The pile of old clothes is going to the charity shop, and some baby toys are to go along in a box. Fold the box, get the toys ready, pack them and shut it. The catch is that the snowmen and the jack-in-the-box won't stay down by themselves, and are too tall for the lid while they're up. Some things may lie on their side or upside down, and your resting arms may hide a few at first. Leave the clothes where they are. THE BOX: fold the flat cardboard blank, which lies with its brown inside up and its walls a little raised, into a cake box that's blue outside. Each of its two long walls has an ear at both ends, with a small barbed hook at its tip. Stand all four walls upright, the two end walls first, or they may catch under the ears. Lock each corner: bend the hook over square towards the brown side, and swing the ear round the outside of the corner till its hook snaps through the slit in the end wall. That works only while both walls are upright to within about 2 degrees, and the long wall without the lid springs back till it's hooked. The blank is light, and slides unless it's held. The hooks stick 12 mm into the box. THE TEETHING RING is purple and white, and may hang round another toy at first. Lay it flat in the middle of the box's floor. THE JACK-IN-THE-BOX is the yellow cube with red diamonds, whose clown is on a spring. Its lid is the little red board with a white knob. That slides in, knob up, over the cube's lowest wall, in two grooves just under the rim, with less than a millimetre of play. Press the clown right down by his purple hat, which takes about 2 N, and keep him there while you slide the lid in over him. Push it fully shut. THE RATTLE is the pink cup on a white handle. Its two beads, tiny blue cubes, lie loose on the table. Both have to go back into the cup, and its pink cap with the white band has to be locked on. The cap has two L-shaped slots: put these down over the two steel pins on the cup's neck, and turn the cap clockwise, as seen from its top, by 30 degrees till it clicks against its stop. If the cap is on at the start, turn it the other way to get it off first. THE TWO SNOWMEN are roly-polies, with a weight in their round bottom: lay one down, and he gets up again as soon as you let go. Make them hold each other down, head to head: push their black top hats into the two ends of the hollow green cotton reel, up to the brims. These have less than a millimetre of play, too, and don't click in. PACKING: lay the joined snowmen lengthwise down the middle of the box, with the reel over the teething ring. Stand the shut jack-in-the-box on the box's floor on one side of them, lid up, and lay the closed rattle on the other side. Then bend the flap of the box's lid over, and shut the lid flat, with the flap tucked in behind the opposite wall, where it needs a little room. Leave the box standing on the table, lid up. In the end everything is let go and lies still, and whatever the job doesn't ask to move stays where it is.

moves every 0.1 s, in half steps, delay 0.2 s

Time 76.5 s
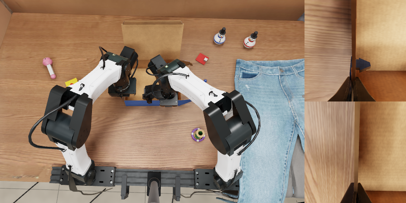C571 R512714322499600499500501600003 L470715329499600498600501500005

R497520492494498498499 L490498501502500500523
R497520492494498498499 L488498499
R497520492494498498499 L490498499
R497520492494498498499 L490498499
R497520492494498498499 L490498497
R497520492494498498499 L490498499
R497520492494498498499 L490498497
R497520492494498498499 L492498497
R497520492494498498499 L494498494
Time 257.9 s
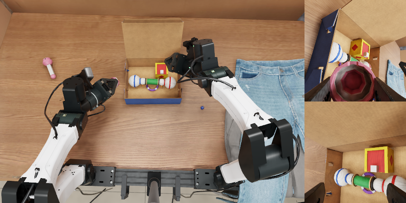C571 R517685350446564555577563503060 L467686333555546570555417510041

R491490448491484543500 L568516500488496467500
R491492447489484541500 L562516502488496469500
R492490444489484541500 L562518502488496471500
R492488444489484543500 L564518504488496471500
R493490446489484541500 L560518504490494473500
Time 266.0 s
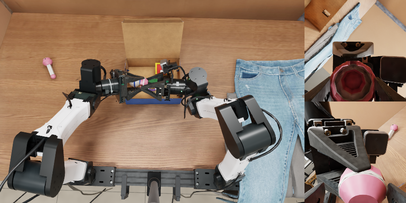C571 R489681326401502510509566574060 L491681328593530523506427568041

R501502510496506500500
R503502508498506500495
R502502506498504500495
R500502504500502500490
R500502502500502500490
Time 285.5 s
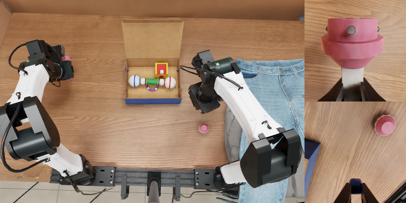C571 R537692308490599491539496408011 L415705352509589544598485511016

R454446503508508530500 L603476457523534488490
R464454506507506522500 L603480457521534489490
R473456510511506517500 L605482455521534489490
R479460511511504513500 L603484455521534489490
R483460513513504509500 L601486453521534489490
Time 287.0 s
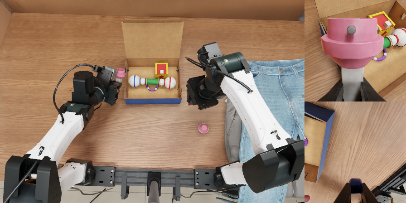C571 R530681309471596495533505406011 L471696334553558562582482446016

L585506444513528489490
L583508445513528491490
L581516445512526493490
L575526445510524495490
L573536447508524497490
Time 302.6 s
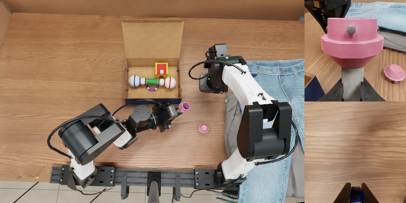C571 R553708331498599511600503493011 L526704309591524535535504406016

R415370453506454530500
R421392461508458528500
R432412476512464525500
R445428486514472523500
R453438491513476519500
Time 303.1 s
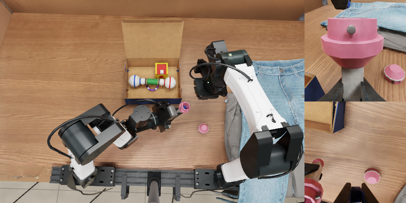C571 R540689316481598497596520518011 L526704309591524535535504406016

R460442499517482517500
R462450502517484515500
R466458502517486513500
R468464504517488511500
R470468502515488511500
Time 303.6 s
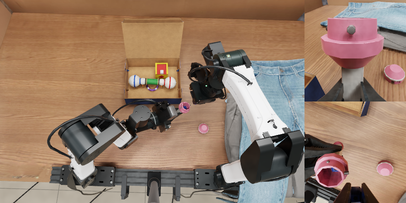C571 R535686311475597492593526526011 L526704309591524535535504406016

R472472500513490511500
R474476498511490509500
R476478496511490509500
R478478497511492509500
R482478501512494507500
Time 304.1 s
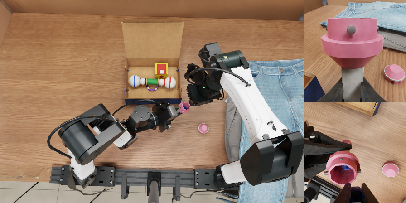C571 R532686310473596491591528530011 L526704309591524535535504406016

R484476503512494507500
R484476505512496507500
R484476507512496507500
R484476507512496507500
R489478509512496505500
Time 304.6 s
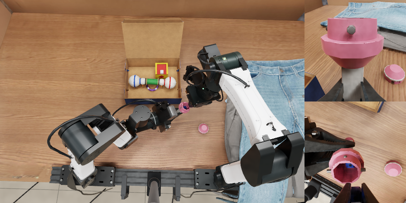C571 R532686309472596491591529531011 L526704309591524535535504406016

R493484509508498503500
R495490508
R497492508
R496492506
R498492506
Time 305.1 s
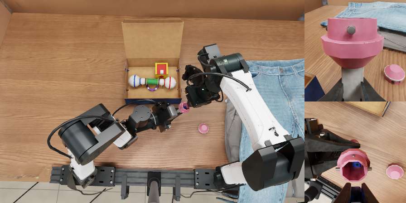C571 R530684309470595494589530533011 L526704309591524535535504406016

R498494506
R500496504
hold
hold
hold
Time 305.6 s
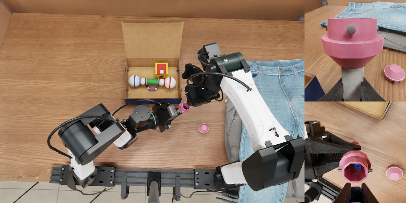C571 R530683309470595495589530534011 L526704309591524535535504406016

R496508500500500502500
R494516502
R492522497500500504500
R493528488
R497528480492500503500
R497528480490500501500
R497530482492502499500
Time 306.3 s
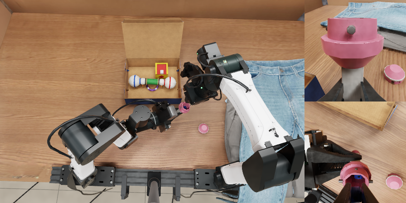C571 R528684312467594500588531536011 L526704309591524535535504406016

R497532482492502499500
R501528480490502499500
R505524482490504499500
R503520484490504499500
R505520484490502499500
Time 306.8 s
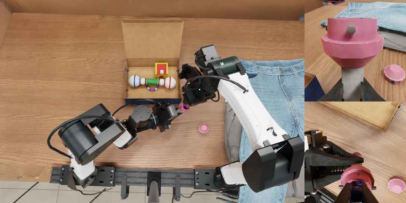C571 R527686312466594500588531537011 L526704309591524535535504406016

R505520484492504499500
R505520484492504499500
R503514486492502499506
R501506492496502498506
R502502496
R502504496
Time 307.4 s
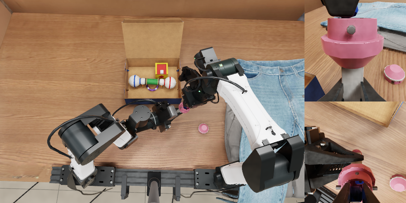C571 R527688310467594497588532535014 L526704309591524535535504406016

R502502496
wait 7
R506486502 L479490481500492500490
R510472501 L457480463500484500490
R510464507 L449478457500482500490
R509452521510500501500 L441476494500476500490
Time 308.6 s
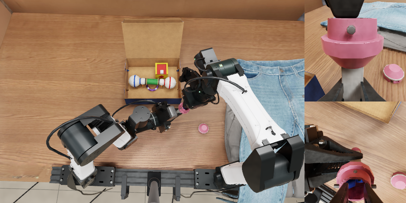C571 R528688307468594493589532533016 L524702306590524537537505407016

R518450527512498499500 L432482526498472502490
R522454527512500499500 L434486536498474504490
R522478523514488497540 L433492552496474504490
R523502515516476495540 L438498560494476504490
R525512510516470493525 L444500558494480504490
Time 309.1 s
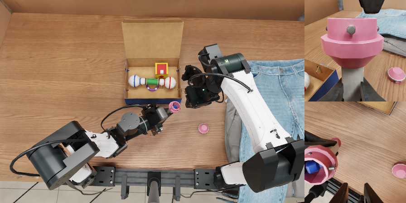C571 R529682307467594493588534534038 L514694309584521550550506413016

R528522502513466491508 L456496563496484504490
R530528500513464489500 L468488570500490500490
R530528500513464491500 L476484570502494500490
R532528500515464491500 L482492569500496502490
R532528500515462491500 L485508571496498504490
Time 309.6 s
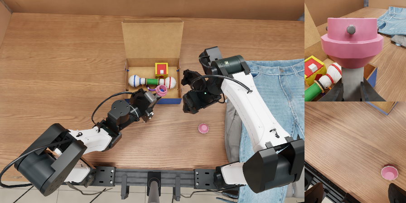C571 R532685306471595491582529550063 L504691323576522562562505422016

R530526500513464489500 L486514569496500504490
R532532498513460489500 L493516541496502504490
R536538496515456487500 L499520514494506504490
R538542494515450487500 L504524500494506504490
R540542493515448487500 L502522500496506504490
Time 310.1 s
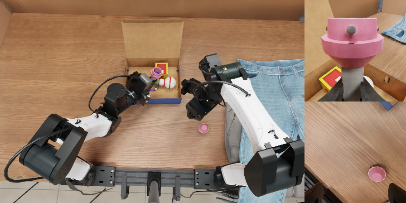C571 R536692303477597491569523568063 L501688336572521566566505425016

R540542493515446487500 L500522502496504504490
R542542493515446485500 L500520502496504504490
R542542493515446485500 L500516502
R542542493515446485500 L500508500
R540540493513448485500 L500506500
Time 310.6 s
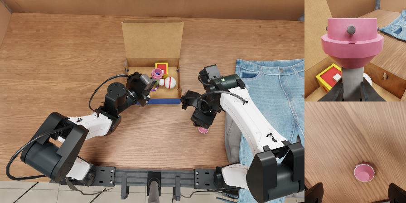C571 R541701300486599493546513588063 L501690336574523564565505424016

R536534494511454487500
R532526498511460487500
R524516502507474491500
R522512505507478491500
R520512505507480491500
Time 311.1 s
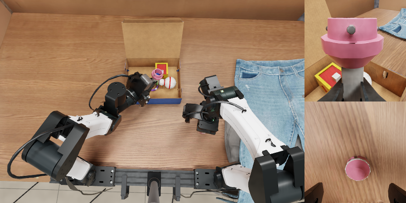C571 R545709297493600496520505598063 L502691336574523563564505423016

R520514503505480492500
R520514503506482494500
R520514503506482494500
R520514503506482494500
R516508505506488494500
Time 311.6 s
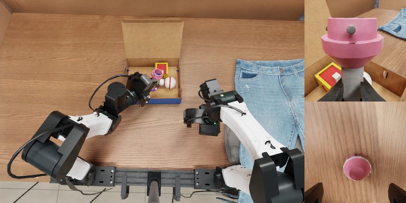C571 R547712296496600498509502600063 L501691336574523563564505423016

R514504507504492494500
R513500509504496496500
R511500509
R511500509
R511500509
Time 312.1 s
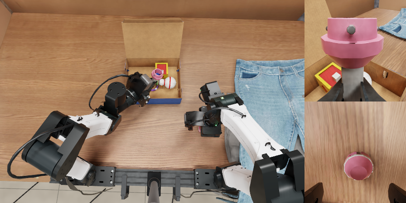C571 R548713295497600499502501600063 L501691336574524563564505423016

R508500505
R504500504
R502500504
hold
hold
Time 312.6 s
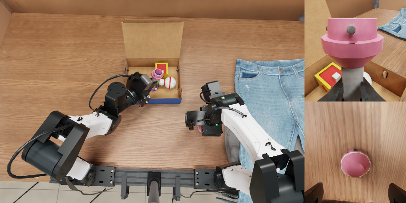C571 R549713296498600501502499600063 L501691336574524563564505423016

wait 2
R500510500500486500500
R502520500500470500500
R504528496498458498500
R503532490494452496500
R503538490494462496500
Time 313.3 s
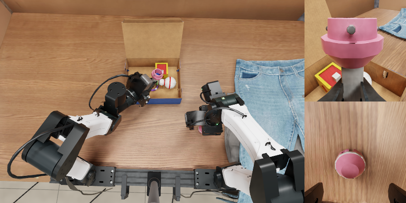C571 R549714298498600503494497600063 L501691336574524563564505423016

R501540490494474498500
R501536488494484498500
R501530488494490498500
R501526490494494498500
R501524490494496498500
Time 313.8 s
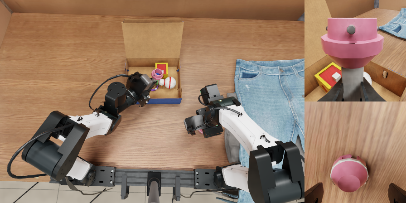C571 R549721297498600503475497597063 L501691336574524563564505423016

R501524490494498498500
R501524490
R501522490
R501516488
R501512490
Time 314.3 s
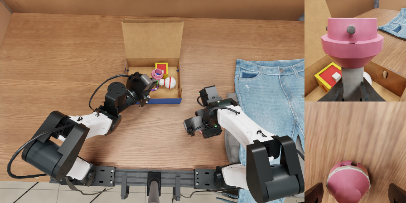C571 R549724298498600503474497597063 L501691336574524563564505423016

R501510490
R501510492
R501508490
R501508490
R501506492496500500495
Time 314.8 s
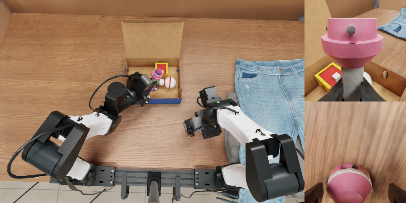C571 R550725297498600502474498597063 L501691336574524563564505423016

R500504494498500500495
R500502498498500500490
R500500498500500500490
R498500500500500500490
R498500500500500500490
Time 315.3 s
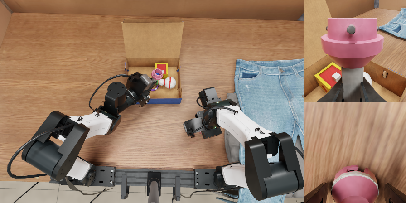C571 R550726296499600500474500597050 L501691336574524563564505423016

R498498502500500500490
R498498502500500500490
R498498502500500500490
R498498502500500500495
R500498502500500500495
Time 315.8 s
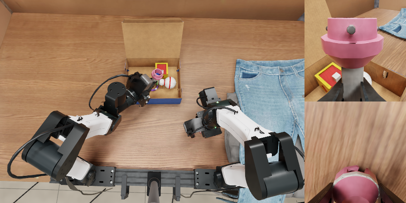C571 R550726296499600500474500597041 L501691336574524563564505423016

R500498502502500500495
R500498504502500500505
R500500502
hold
R500470502
R498440502
R497434514506500502500
R484424537514500507500
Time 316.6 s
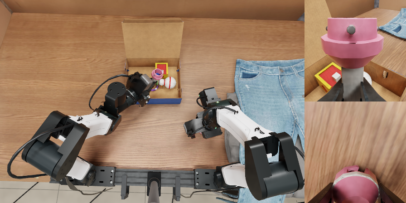C571 R551723293500600495474505596041 L501691336574524563564505423016

R478420533513498509500
R472416532513498509500
R464412536515498513500 L517502485502510500490
R458412535513496515500 L534506472504522498490
R456414531513498515500 L546508461504530496490
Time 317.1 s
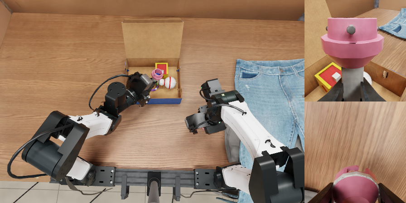C571 R549709298499600499473501596041 L501691336574524563564505423016

R454412531513498517500 L555510450504536496490
R454410529511498517500 L562508442506542496490
R454412529511498517500 L562506442506542496490
R454412527511498519500 L562506440506542498490
R454414525509498517500 L562506438508544495490
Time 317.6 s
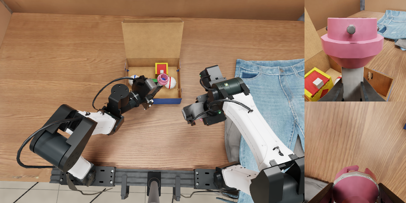C571 R543694302494600503471495595041 L508693331582521553553504415016

R453420523507498518500 L560504440510542495490
R453428523505498518500 L560508438508544495490
R455436521503500516500 L558506436508544495490
R457444519503500516500 L554504438508542495490
R467462512503500514500 L539502449506532498490
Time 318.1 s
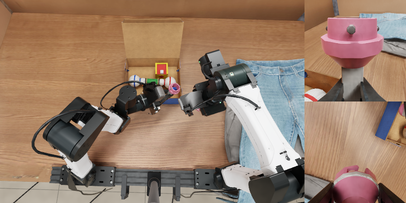C571 R537677307487599508469488594041 L520695322593516532531506405016

R474484506503500510500 L533502456506528498490
R478500501501500508500 L529502460506526498490
R480506499499500508500 L529504460506524498490
R484510499498500506500 L525502460504522498490
R484516497496500506500 L524500464504522498490
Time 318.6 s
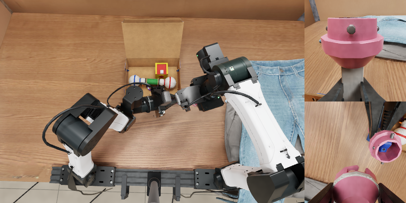C571 R534674309484598510469485594041 L525696318597515520519507402016

R486518495496500506500 L522500467504520498490
R486518495496500506500 L522502467504520498490
R486518493494500506500 L522504465504520498490
R486512493496500506500 L516502469504518498490
R486508493496500506500 L512502473504514498490
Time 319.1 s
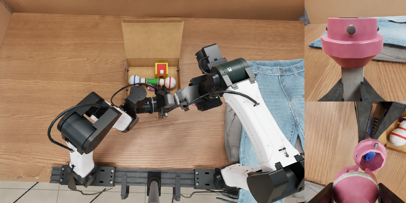C571 R534676310484598511470485594042 L529697315598513512511507401016

R486506493496500506500 L509500477504512498490
R488506493496500506500 L509500477504510500490
R488506493496500506500 L507500480504510500490
R488506493496500506500 L507500480504508500490
R488504495 L505500484502508500490
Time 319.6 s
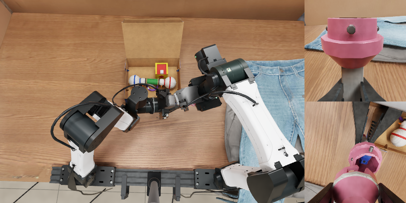C571 R533677310483598510470485594042 L530697313599513509508508401016

R492500497 L503500488
R496500498 L500500494
hold
hold
hold
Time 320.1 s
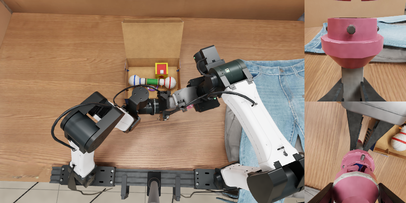C571 R532677309481598509470485594042 L530697311599512506504509401016

hold
R500502498508500505500
R500502498517502513500
R503498490523502517500
R503490490527504520500
R505492490526504522500
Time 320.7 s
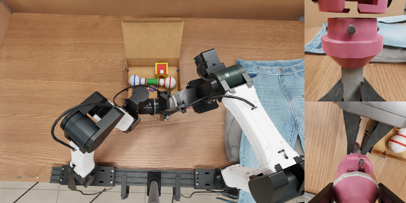C571 R531679309478596514470479593042 L530697311599512506504509401016

R505496492523504521500
R504502494515504515500
R502504496507502508500
R504506500
R504506502
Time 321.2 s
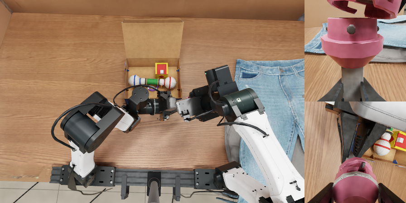C571 R530680307466589530475461588042 L530697311599512506504509401016

R502508504
R502508504
R502508502
R504506500 L502496496
R504506500 L502496496
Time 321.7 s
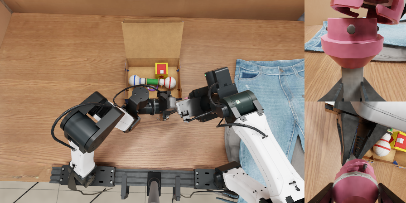C571 R530681308465588531476460588042 L530697312599513506505508400016

R504506500 L502496496
R504506498 L502496496
R502506498 L502496496
R498502502 L502496496
R496502506 L502496498
R495502510 L502496498
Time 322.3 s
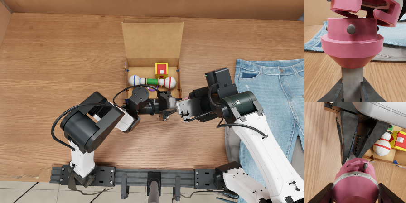C571 R531681308465588531476459588042 L530697312599513507505509401016

R495500512 L502496498
R493500514 L502496498
R491496517 L502496498
R493496516 L502494498
R493494514 L502494498
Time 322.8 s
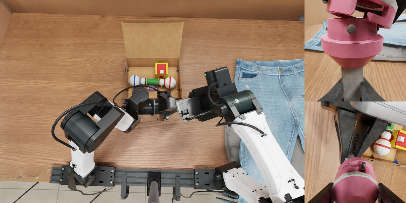C571 R530682309466589531477460589042 L530698312599514507506508400016

R495490510
R495490510
R495492510488498495500
R495494508475494486500
R495496510469492482500 L500496502
R497496510471490482500 L500496504
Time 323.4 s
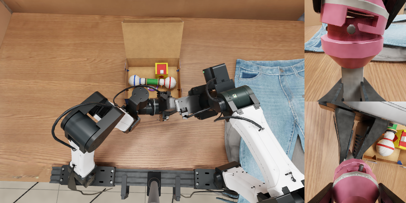C571 R530683309467591525477467591042 L530697311599513505504508400016

R497498508485492487500 L500496504
R498502506499492492500 L500496506
R498500504504492496500 L500496506
R498500504504494496500 L500496504
R498500504504494496500 L500496504
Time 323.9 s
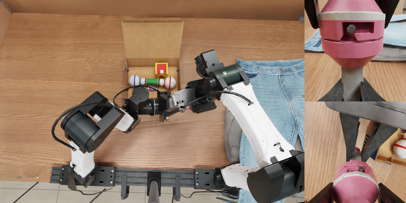C571 R530684310474596508474485595042 L530698311599513505504508400016

R498500504504494496500 L500496504
R498500504504494496500 L500496504
R498498504504494496500 L500496504
R498498502504494498500 L500496504
L500496502
L500496502
L500496502
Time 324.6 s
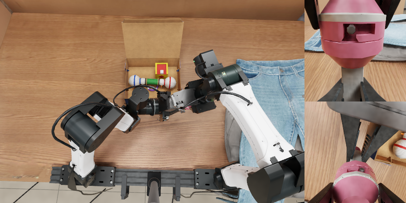C571 R530684310475597508471484594042 L530698311599513505504508400016

L500496502
L500496502
L500496502
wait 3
R500498502498512502490
R500498502494524502490
R500498502492534503490
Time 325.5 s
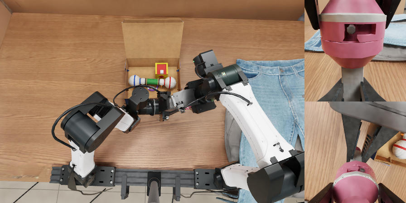C571 R530684310476597508471484594042 L530698311599513506504508400016

R500498502490542505490
R500498500490544505490
R500498500488546505490
R500498500488546505490
R500498500490548505490
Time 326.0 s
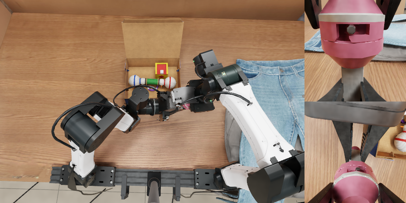C571 R530684310476597509488488599041 L530697311599513506505509400016

R500498500490548505490
R502496500490548505490
R502496500490546505490
R502496500490546505490
R502496498492536505490
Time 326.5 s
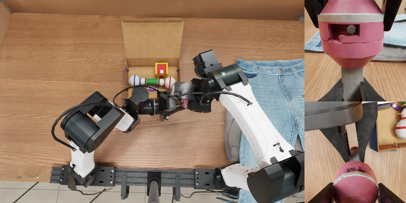C571 R530684310476597509516494599041 L530697311599513506505509400016

R502496498494524502490
R504498500496522502490
R502498502496522502490
R502498502496520502490
R504498502496520502490
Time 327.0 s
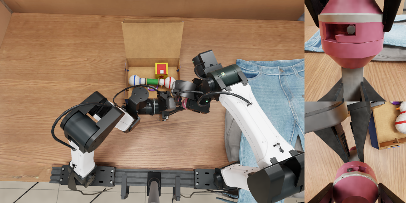C571 R530684310476597509522496597041 L530697311599513505504508400016

R502498502496520502490
R502498502496518502490
R502498502498516502490
R502498502498514502490
R500498502498510502490
